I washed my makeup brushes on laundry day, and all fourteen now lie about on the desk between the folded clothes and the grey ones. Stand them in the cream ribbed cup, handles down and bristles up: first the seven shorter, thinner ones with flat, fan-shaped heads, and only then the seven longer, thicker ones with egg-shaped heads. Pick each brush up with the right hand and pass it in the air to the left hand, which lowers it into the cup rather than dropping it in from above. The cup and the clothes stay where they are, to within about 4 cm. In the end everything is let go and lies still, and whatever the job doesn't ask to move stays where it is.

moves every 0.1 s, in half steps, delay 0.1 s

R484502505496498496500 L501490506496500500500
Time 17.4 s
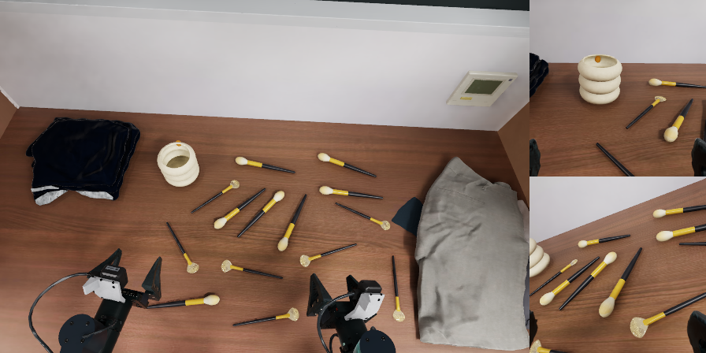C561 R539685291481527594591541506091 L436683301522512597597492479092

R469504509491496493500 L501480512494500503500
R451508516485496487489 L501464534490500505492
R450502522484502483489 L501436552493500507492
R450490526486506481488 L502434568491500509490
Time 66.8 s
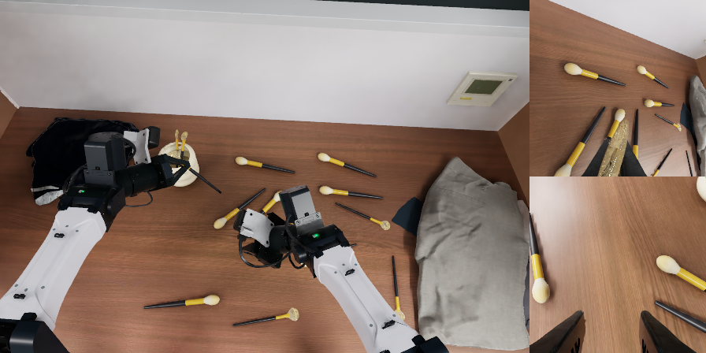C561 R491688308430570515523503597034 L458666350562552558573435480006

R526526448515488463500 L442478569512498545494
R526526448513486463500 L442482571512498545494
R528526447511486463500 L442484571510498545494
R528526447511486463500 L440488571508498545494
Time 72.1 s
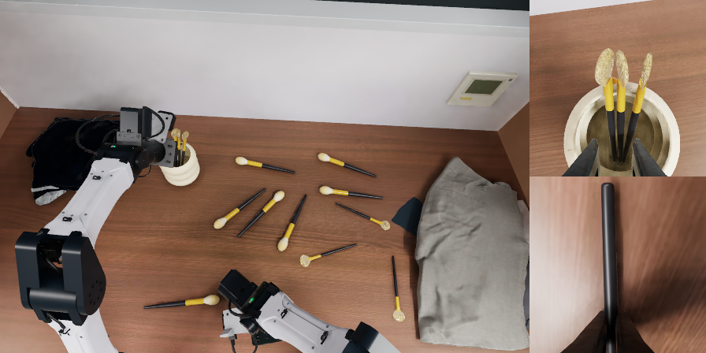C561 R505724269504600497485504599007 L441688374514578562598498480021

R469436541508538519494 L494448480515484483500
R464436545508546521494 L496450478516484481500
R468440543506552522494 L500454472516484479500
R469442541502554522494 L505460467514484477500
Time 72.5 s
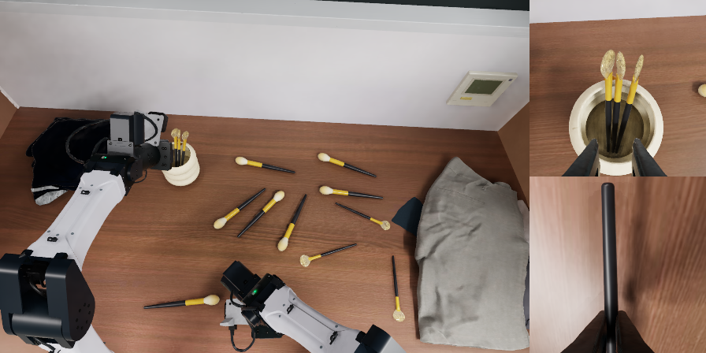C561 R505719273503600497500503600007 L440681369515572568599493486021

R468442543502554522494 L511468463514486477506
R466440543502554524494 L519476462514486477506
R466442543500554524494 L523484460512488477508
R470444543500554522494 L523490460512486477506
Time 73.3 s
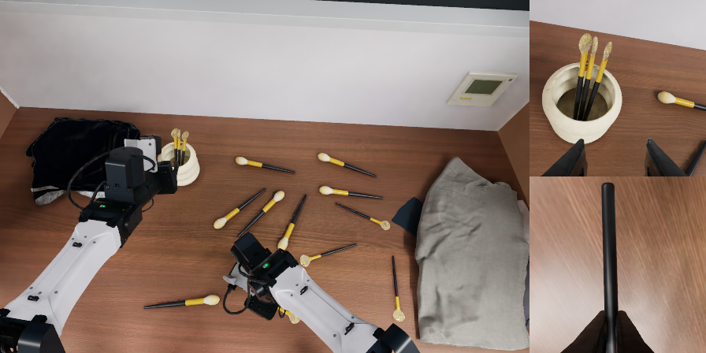C561 R503711282492600496549508587007 L447677354520557579597475494037

R475466530489582513494 L517498462510484475507
R476470522485616509494 L515498463512484475506
R477474518482644506494 L515500463512486477508
R479474518480658504494 L515502463510486477506
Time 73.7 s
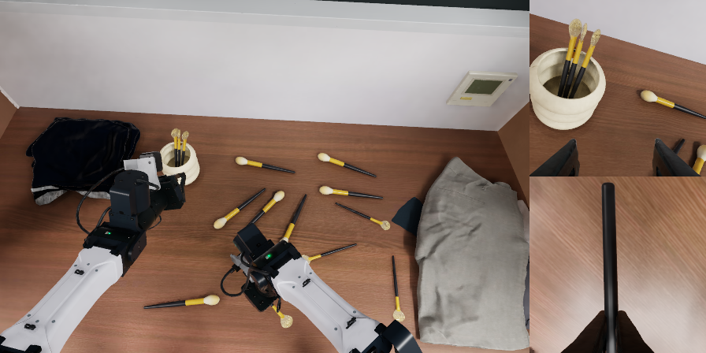C561 R502709284489599494573512567007 L450677347521551583594466497045

R479474518480664504494 L515504463510486477508
R479474518478668504494 L515502465510486477505
R481474518478670502494 L515502463510486475507
R481474518478670502494 L515502465510486475505
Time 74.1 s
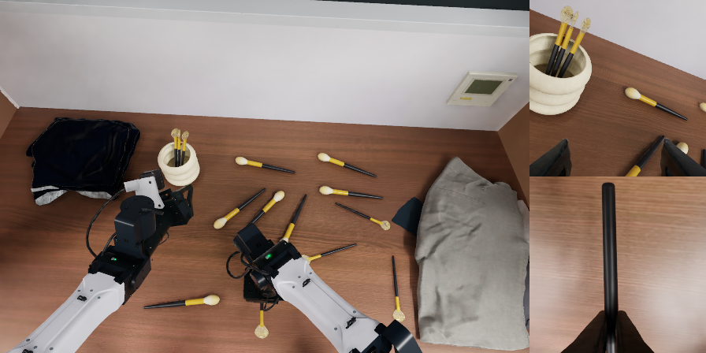C561 R502709284489599494599511487007 L455678338523542588589455498056

R478460546481634510494 L513502465508486475507
R472446573483598518494 L511504467508486477505
R472448571492560521494 L504500480507488483500
R468448573494542523494 L504500480507488483500
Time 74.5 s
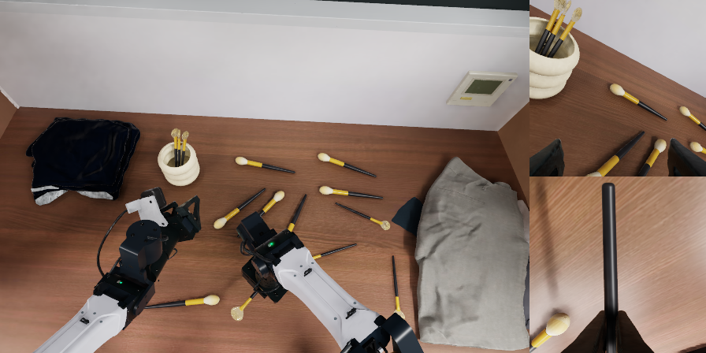C561 R501706290484598492572506430007 L458679331524534591584446498063

R468448575490534525494 L506500479508488481500
R469450577492530525494 L506500479507490483500
R467448577492528525494 L504504478505490484500
R463446580490530527494 L506500475506490481500
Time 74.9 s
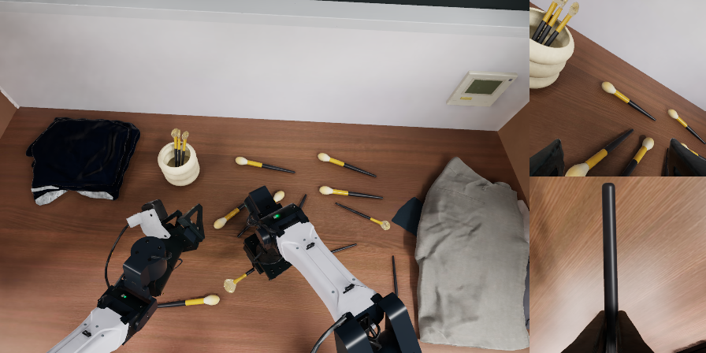C561 R499702300476597490558506419007 L461679326524529593580440498063

R465448577492526525494 L506500479507490483500
R465448577490528525494 L506502479507490483500
R461446580488530527494 L508502475509490483500
R462450576492528525494 L504502478507490483500
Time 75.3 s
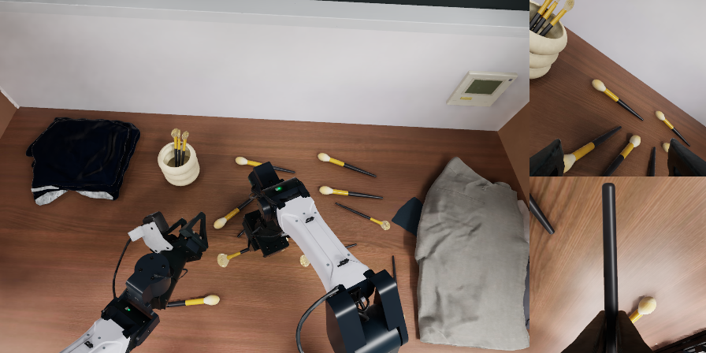C561 R496699309468594487548504412007 L463679322525524594576435496063

R458450574490526525494 L504504478505490484500
R450448575486526525494 L504502476506490481500
R452450568490522525494 L504502480507492483500
R455456554502504520494 L508506481507490483500
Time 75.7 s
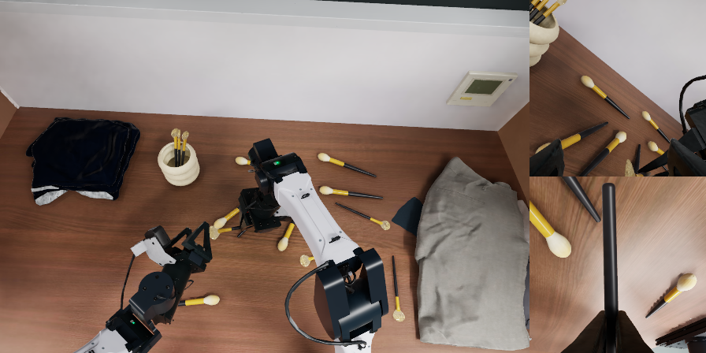C561 R490694322458589485535501406007 L466680316526516595569428494063

R455454542512484517494 L517508482506490481500
R455454534519474516494 L516518501505492484500
R456460526523470516494 L506522524503490484500
R465468511517476513494 L506520542499492492500
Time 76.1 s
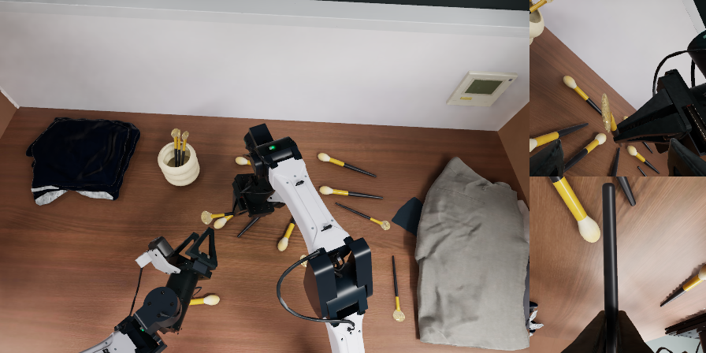C561 R485691329454588486538505408007 L470679313526507596561421489063

R472472506511484511494 L508516545496496496500
R482476506507492509494 L510498549
R485476507507496509494 L516482549503498494500
R486476505507498507494 L515486539503500494500
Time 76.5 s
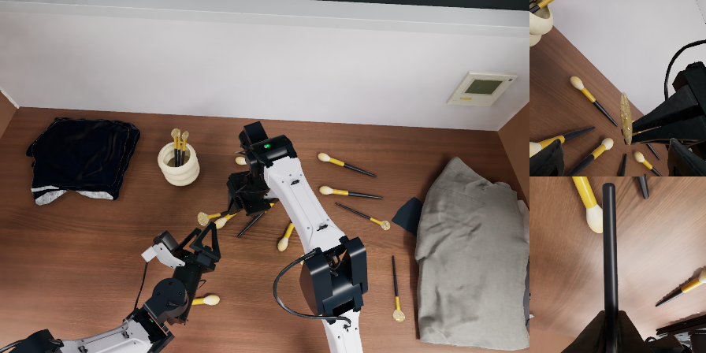C561 R483690329453587485545509411007 L470683318523509597561421493063

R486476505505498508494 L513488535504500496500
R488478503505498508494 L511488533
R490484503505498506494 L511488535
R494492499 L511488535
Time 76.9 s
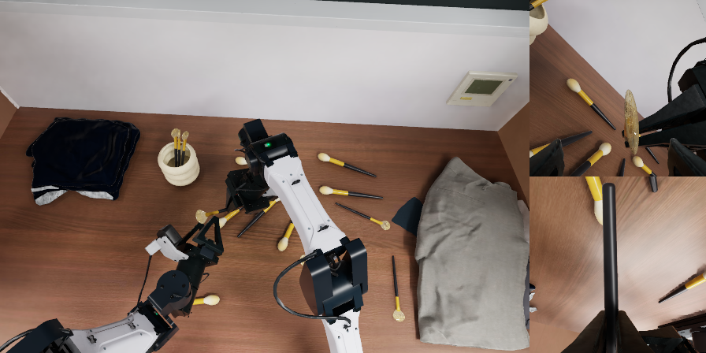C561 R482688330451586487545512411007 L471682321523509597561421493063

R498494498 L511488535
R498494502 L511488531
L508488525
L506492522
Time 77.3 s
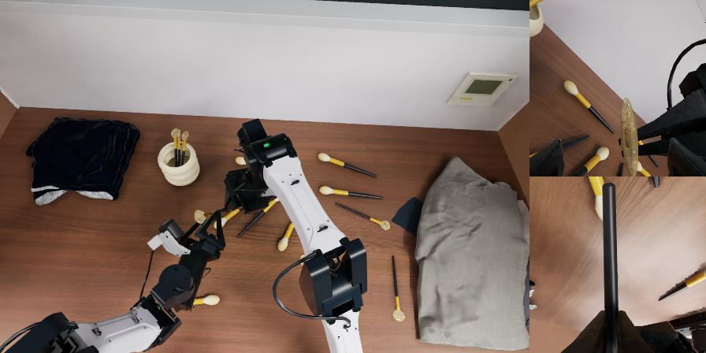C561 R481688330451586487545513412007 L472682324523509597560421493063

L506492520
L506490520
L506490520
L503492514
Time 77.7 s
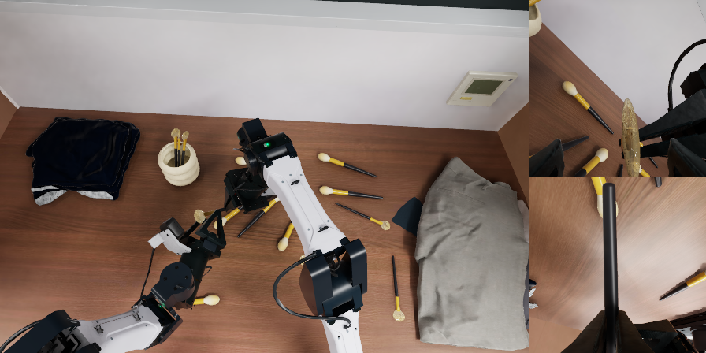C561 R481687330450586487545513412007 L472682325523508597560420492063

L503498508
L500498504
hold
hold
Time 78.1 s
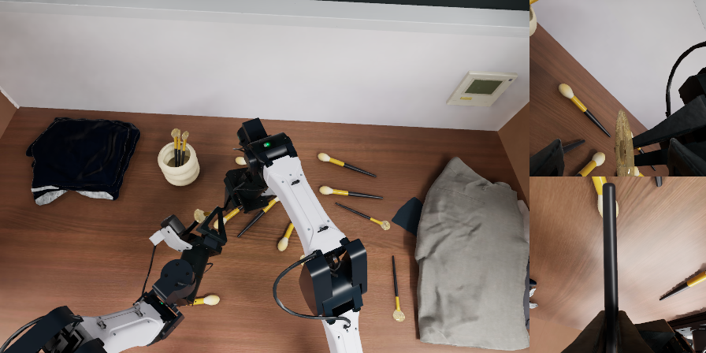C561 R481687330450586487545513412007 L473681326523507597560420492063

hold
hold
L500500502500500498460
L500500502500500500460
L500500502500500500472
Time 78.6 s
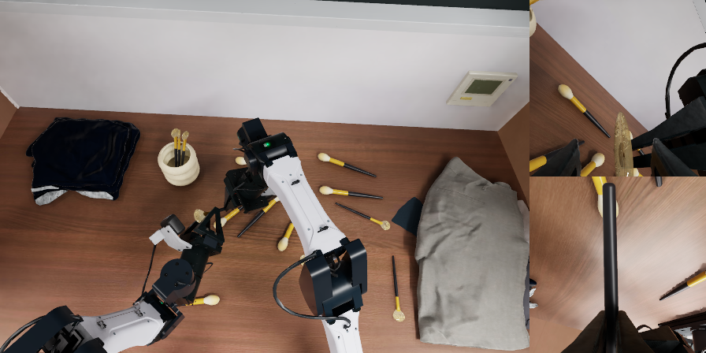C561 R481687330450586487545513412007 L473681326523507597559420492034

L500500500500500500490
L500502500500500500495
hold
hold
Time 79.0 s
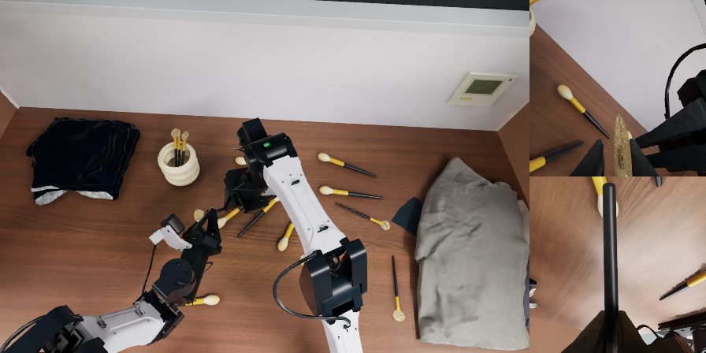C561 R481687330450586487545513412007 L473681327523507597559420492015

hold
hold
L500500500500500500485
L500500502500500500485
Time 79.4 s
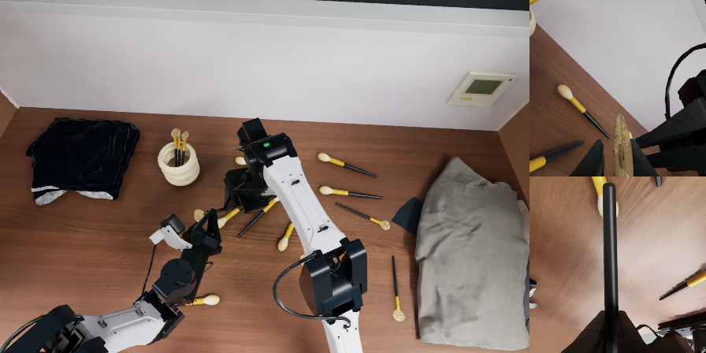C561 R481687330450586487545513412007 L473681327523507597559420492015

L498506500498498500494
L498506498498498500494
R508494499500500500528 L488502505498498500494
R516486501500500500528 L481500510
R534478501500500498519 L472486525493500511494
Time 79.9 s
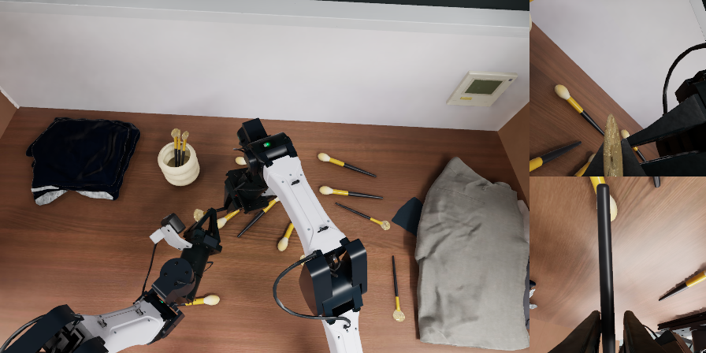C561 R482687329451586486545512412024 L472681327523507597559420491006

R547470504504502496500 L471468533492504519494
R565484504505504492500 L472432543496508520494
R578492501507504487500 L476412548498512524494
R585500489507504483500 L476416552496514528494
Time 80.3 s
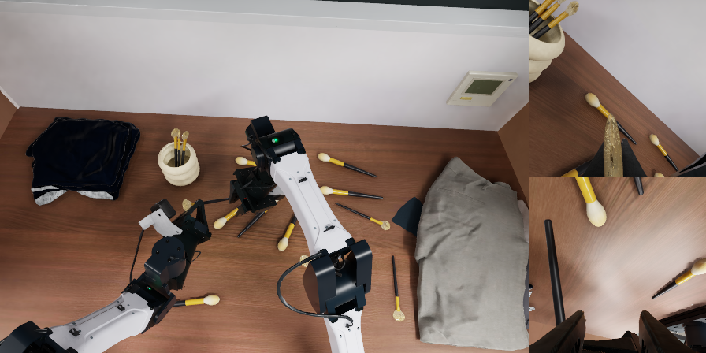C561 R487686329453587485545509411033 L464681334518521596568427503006

R587506482508504481500 L477420554495516533494
R587512480508504481500 L479424556495518533494
R585516481508504481500 L479424556495520535494
R587520480506504481500 L479428560495522535494
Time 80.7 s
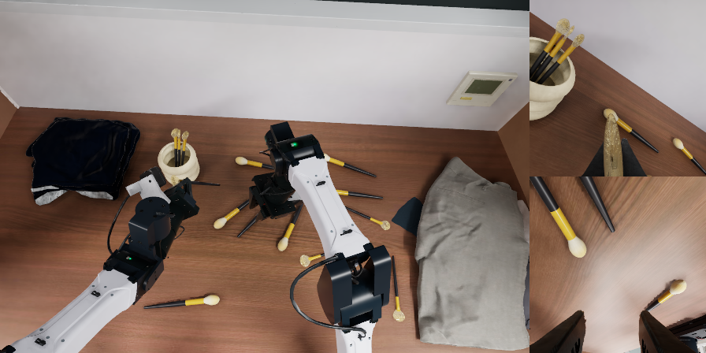C561 R499688326460591487543506410033 L457672343517534592580440508006

R587520480506504481500 L479444562491524537494
R587520482506504481500 L477456564487524537494
R587520480508504479500 L478458566487526539494
R587520480508504479500 L478458570489526539494
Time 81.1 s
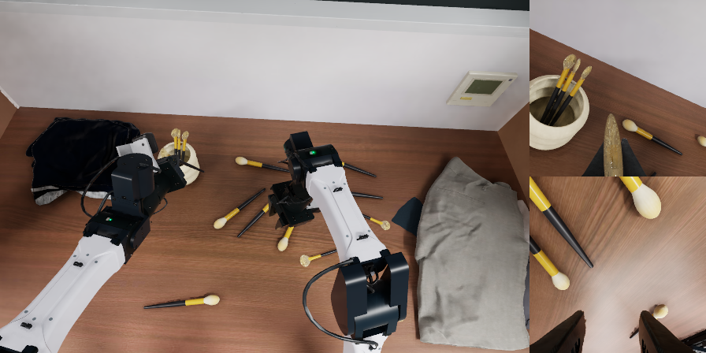C561 R511693324467594489541503409033 L451665354516548587590456507006

R586520478506504479500 L476462572489528537494
R586520478506504479500 L478470572487530537494
R588522478506504479500 L480476570487530537494
R588522476506504479500 L501480556487532537494
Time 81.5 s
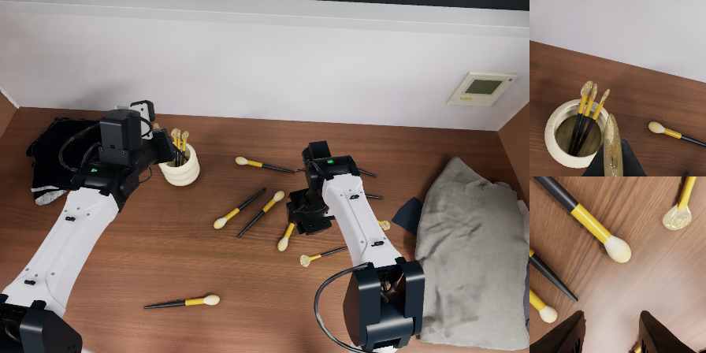C561 R523697321475596491539501408033 L445662366515561578597474502006

R588522476506504479500 L520486542489532535494
R586522474506504479500 L514504545489532535494
R586524474506504479500 L501524552487532533494
R584528475506504477500 L498552544488528529494
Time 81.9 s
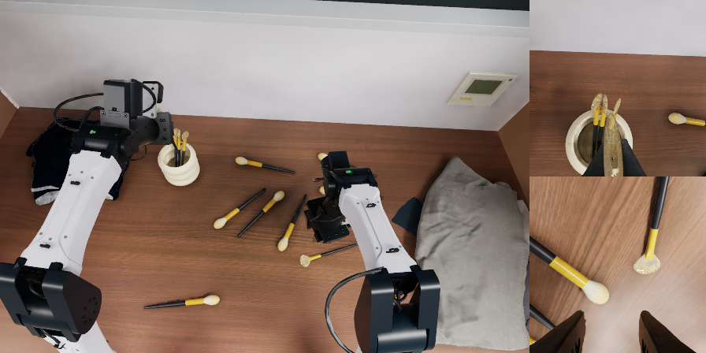C561 R535701319483598494536500407033 L445661374513572569599490491006

R580534475506504477500 L501572532490524523494
R568546476504504478500 L501578514493516515494
R560556475504504478500 L503576506499510508494
R544562476502504482500 L501586494499506506494
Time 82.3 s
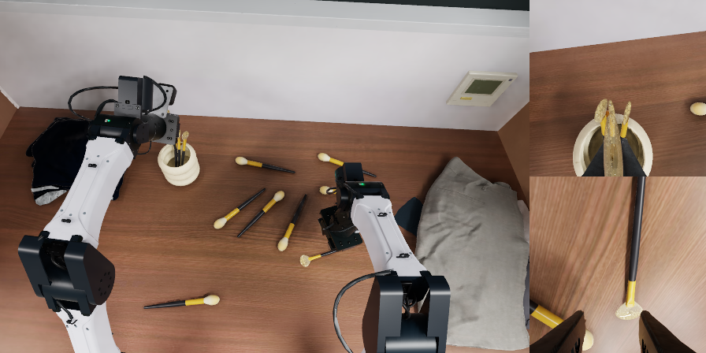C561 R545709317491600498533501406033 L445672380513576564598500481006

R532558477501504484500 L501588484494504505494
R525546482499504486500 L501558484
R519540482497504490500 L501538488
R515540483495504492500 L501530490
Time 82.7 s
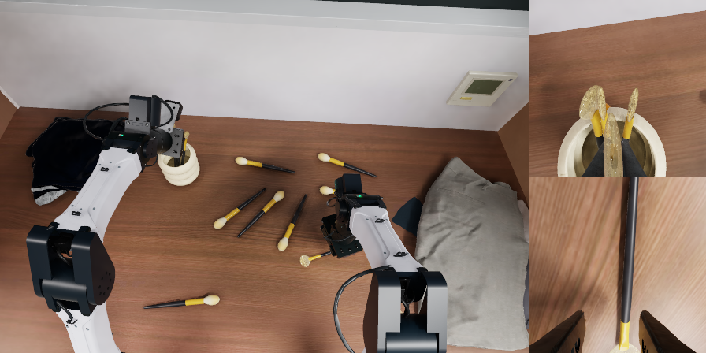C561 R548716317497600501533502406033 L445686380512577562598500480006

R512542479494504495500 L501530490
R512542477492504495500 L501526490
R512538477492504495500 L501522490
R510530479494504495500 L501516490
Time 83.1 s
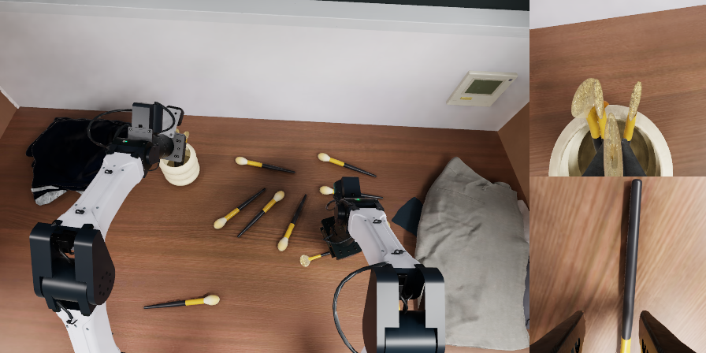C561 R549719317498600502533502406033 L445691380512577563598501480006

R510528479494502495500 L501516490
R510528479494504497500 L501518490
R510530479494504497500 L501522490
R510530479494502497500 L501522490
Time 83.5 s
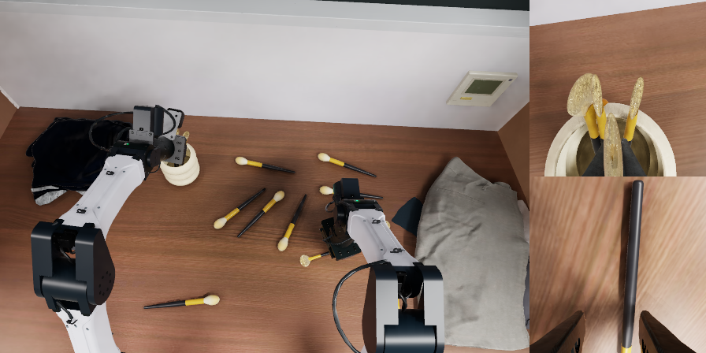C561 R549721317498600502533503406033 L445693380512576563598501480006

R510528477492502497500 L501516490
R510524479492504497500 L503514490
R510522479494504497500 L503512492
R510520479494504497500 L501510492
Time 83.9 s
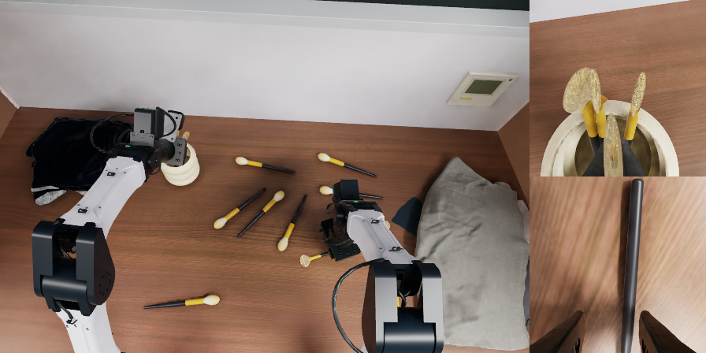C561 R549722317498600502533502406033 L445694379512577563598501480006

R510518479494502497500 L501510492
R510518479494504497500 L503510492
R509514485496502496500 L501506494
R507510491 L502500496
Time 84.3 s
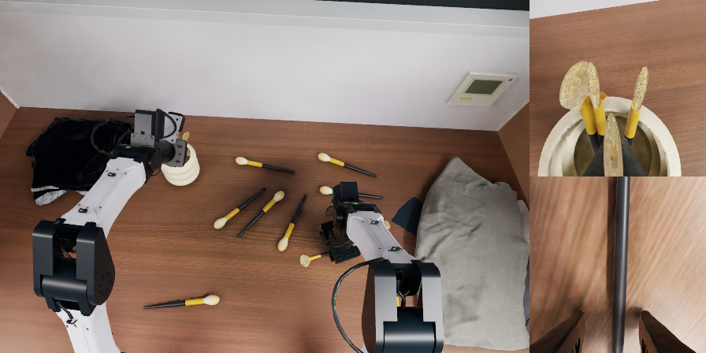C561 R549723315499600500533500406033 L445695379512577563598501480006

R506506495 L504500496
R504502498 L504500496
L502500496
L502500496
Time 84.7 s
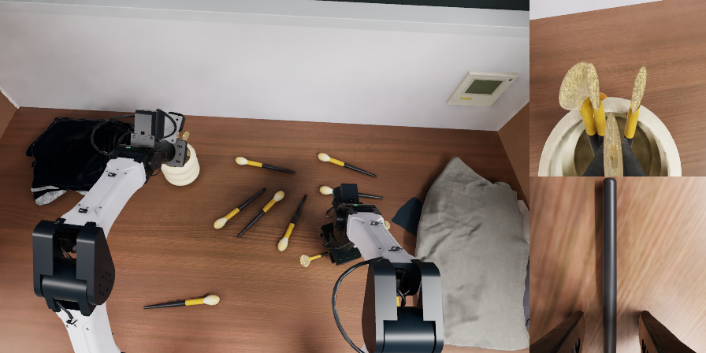C561 R550724314500600499532499405033 L445695379512577563598501479006

L502500496
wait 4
R502502500500502500467 L500500498500500500516
R502502500500502500467 L500498498500500500516
R500502498498500500489 L497488494500500500512
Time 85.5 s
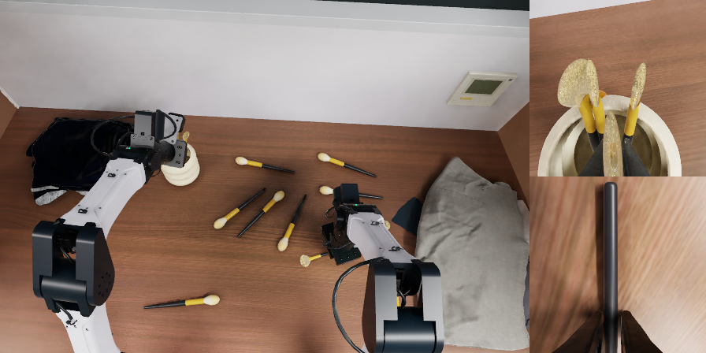C561 R550724315500600500532500405009 L445696378512577562598501479015

R498500498498500500494 L498470498
R498502498498500500494 L497446490
R498502498498500500494 L497424484510498497500
R496484500 L496402478519492488500
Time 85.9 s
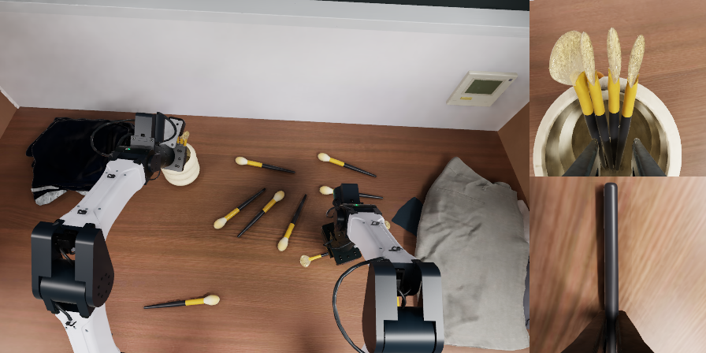C561 R550724315500600500531500405007 L444696375512580559598501479021

R496466502 L498398472524486480500
R485440513500496504494 L505410463526480474500
R475416538509494509494 L510422457525478468500
R462406553513494515494 L521444446523478464508
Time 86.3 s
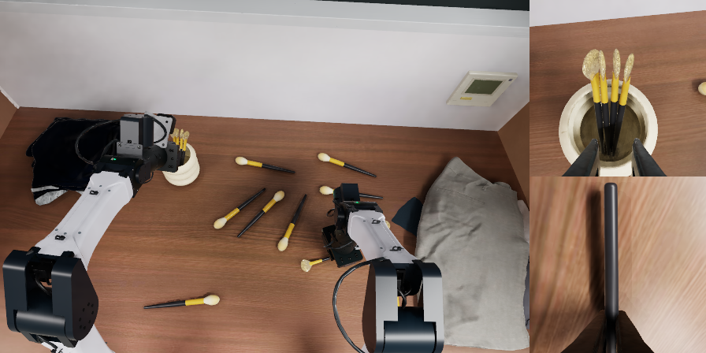C561 R550721311500600492531493405007 L443683369513571569599497484021

R449404557514492519494 L527458439521478462508
R435410558512490523494 L541476436519480462511
R423418557510490523494 L545488438519480462508
R416432553508490525494 L545494438519480460512
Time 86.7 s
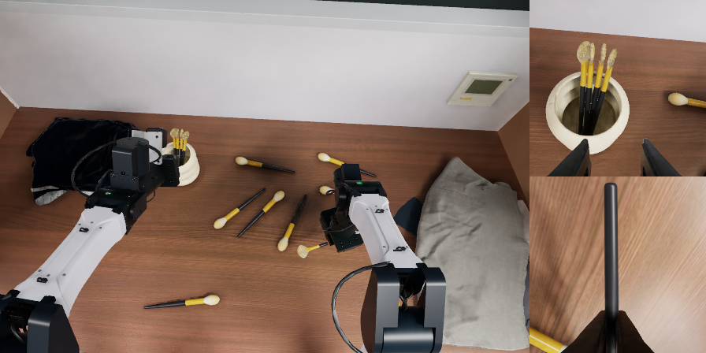C561 R545709318494600494533496406007 L447678358517559579598482492033

R412440548506490526494 L539500436517480460508
R410442546504492526494 L537498439517480460511
R407442544504492526494 L535496439517480460508
R403446543506492528494 L535498439517482460512
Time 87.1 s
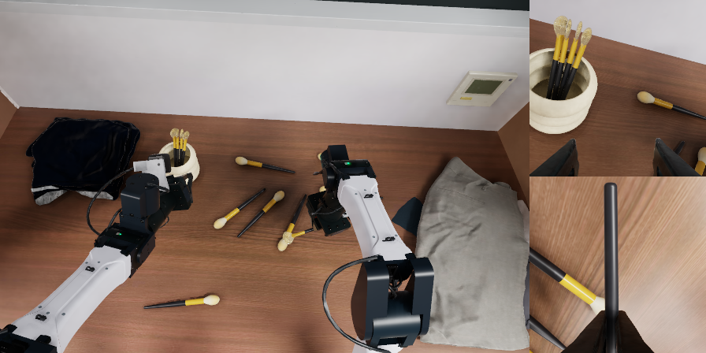C561 R535701324486599492538498408007 L455679347522547586594466495048

R401448539506492528494 L533498439517482460508
R398450533504492528494 L533500441517482460510
R396452529504492528494 L531502441516482458507
R394456523504494528494 L529502439514484459500
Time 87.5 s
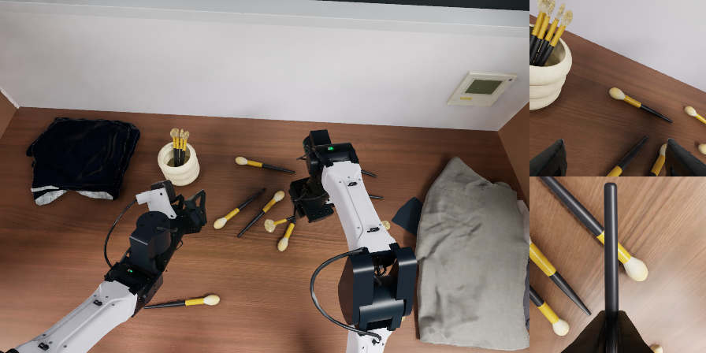C561 R522696330477597492542502409007 L462680335525533591586450494061

R393456519502494528494 L527504439512484459500
R391456514502494528494 L527500439514486459500
R390458510502494528494 L527502441514486459500
R390460502502492528494 L527506441512486459500
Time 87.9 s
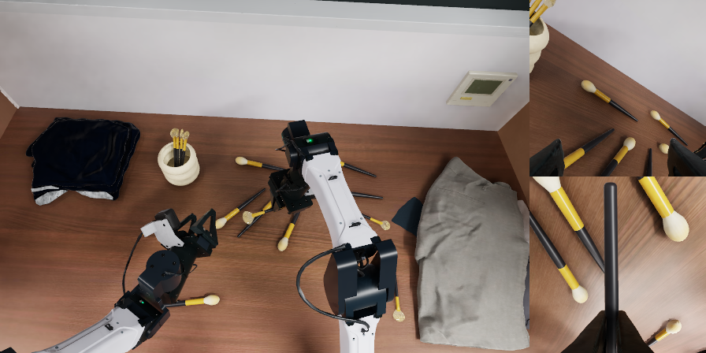C561 R508693333469595491544506410007 L469680323528517594574434490063

R391462497500492528494 L527516443511486461500
R401464493500494524494 L524522478507488467500
R409466488500496520494 L519522512504488472500
R435468490501498516494 L515516539500490482500
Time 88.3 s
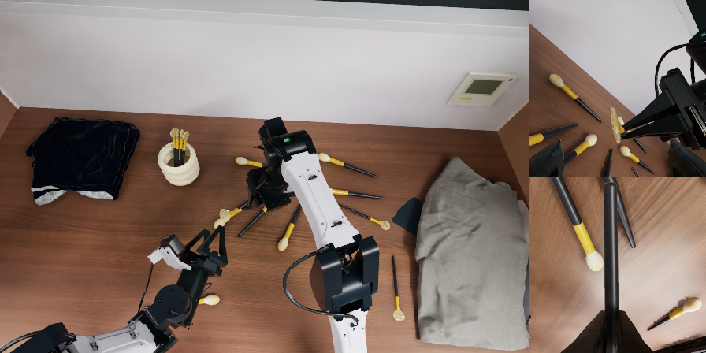C561 R495691333461592490546510412007 L475681316528502596560421484063

R457470494503498514494 L522502546499496488500
R474474498503500512494 L522482548503498488500
R480474500503498512494 L517482537503498490500
R480474500503498510494 L517492533501500492500
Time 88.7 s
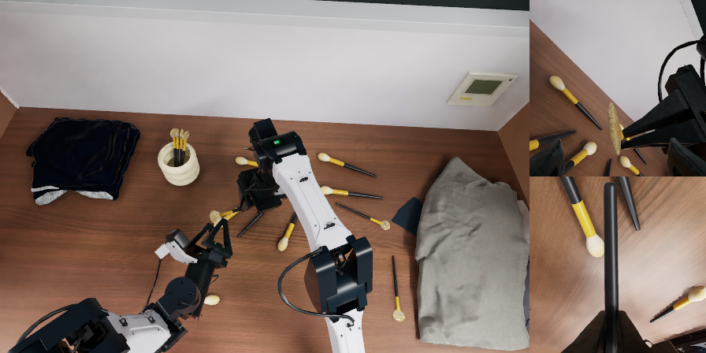C561 R490691332460591488546509412007 L476682321524501597557419487063

R480474500505498510494 L517494531501502494500
R484478501505498510494 L517492533501502494500
R488482499503498506494 L517490531501502494500
R490484499 L517492529501502494500
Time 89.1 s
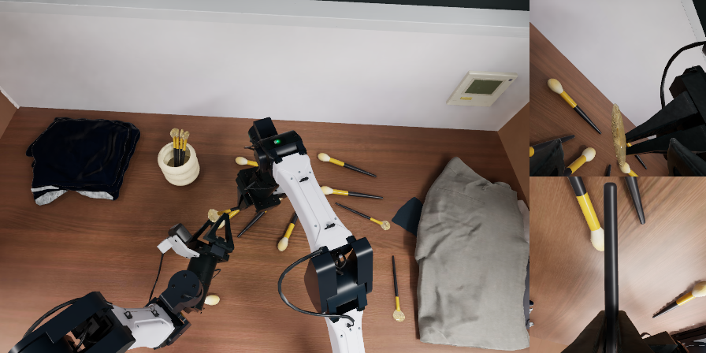C561 R489690332457590489546511412007 L477682324524501597557419487063

R494488499 L517494529501502494500
R498494498 L515496531
R502496498 L514496525501502494500
R502498498 L512494519501502494500
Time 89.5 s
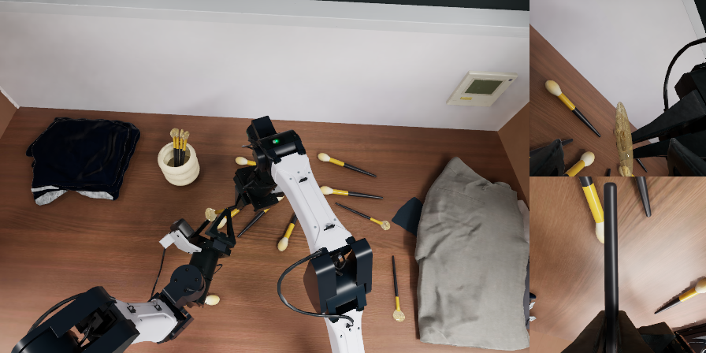C561 R488688332456589489546513412007 L478682326524501597557419487063

R502496500 L513494515501502494500
L511492515501502494500
L511492515501502494500
L511490515501502494500
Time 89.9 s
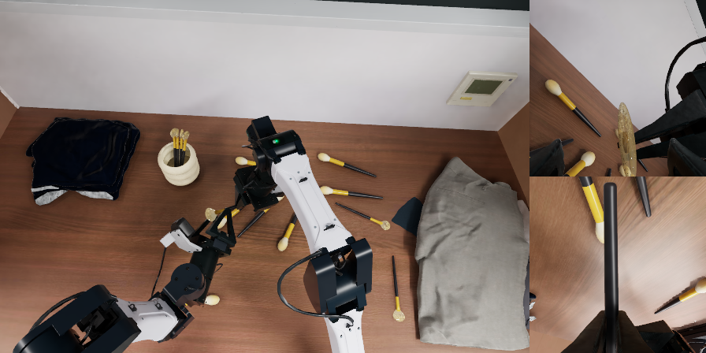C561 R488688332456589489546513412007 L478683327524501597557419487063

L509494511
L505498508
L502502504
hold
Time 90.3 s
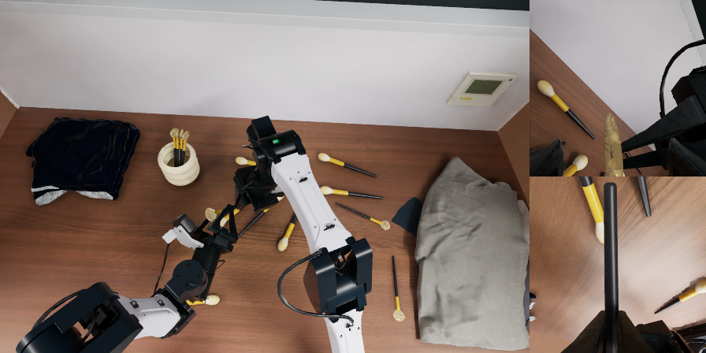C561 R488688332456589489546513412007 L479682328525500597555417486063

hold
hold
hold
L500498502500500500460
L500500502500500500460
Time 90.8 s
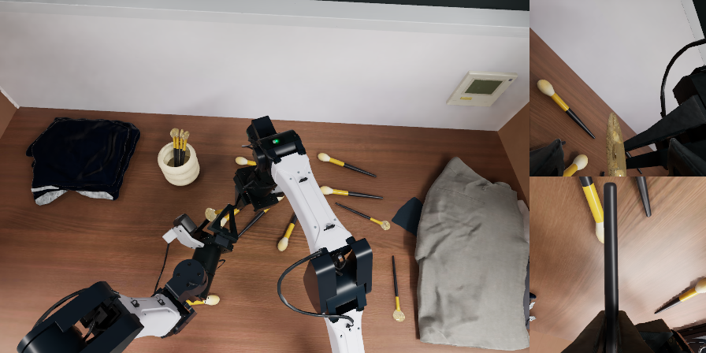C561 R488688332456589489546513412007 L479682328525501597555417486053

L500498502500500500472
L500500500500500500491
L500500500502500500495
hold
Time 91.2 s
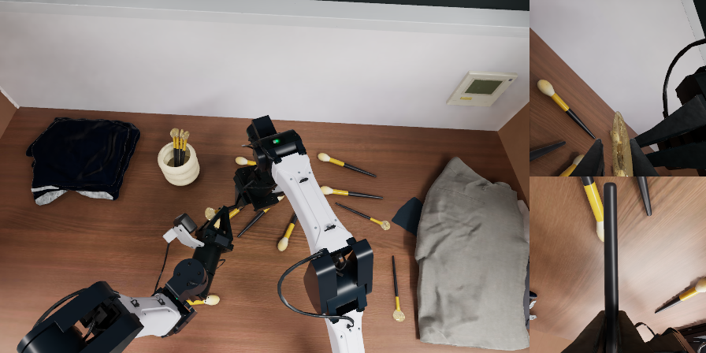C561 R488688332455589490546513412007 L479682329525501597555417486016

hold
hold
hold
L500498500500500500485
